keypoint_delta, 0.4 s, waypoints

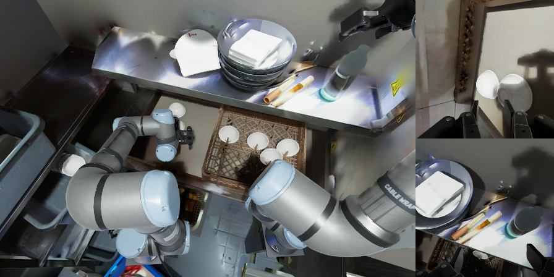R 370 317 478, -1 86 51, 100 -3 7, 88. L -156 900 614, 1 58 82, 0 82 -58, 40. Camera 1063, 0 86 51, 100 0 0

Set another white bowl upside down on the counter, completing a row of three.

R500500500495500500504500500 L624492493565495491537511491
